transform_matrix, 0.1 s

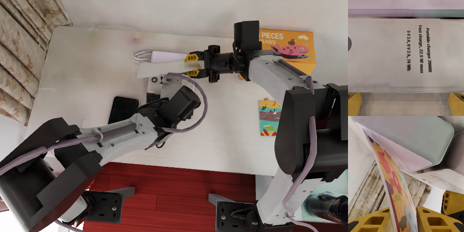R 422 -26 82, 13 87 -47, -88 -12 -45, 18. L 336 20 20, 65 -2 -76, -2 -100 1, 86. Camera 97 -7 698, 26 2 -97, 8 -100 0
right matrix: 0.452 -0.883 0.128 0.422 -0.476 -0.117 0.872 -0.026 -0.755 -0.455 -0.473 0.082; gripper: 0.018
left matrix: 0.760 -0.017 0.649 0.336 -0.007 -1.000 -0.017 0.020 0.650 0.008 -0.760 0.020; gripper: 0.086

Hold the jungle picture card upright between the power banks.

right matrix: 0.582 -0.797 0.164 0.418 -0.466 -0.162 0.870 -0.026 -0.667 -0.582 -0.465 0.093; gripper: 0.014
left matrix: 0.760 -0.013 0.650 0.334 -0.006 -1.000 -0.013 0.022 0.650 0.006 -0.760 0.019
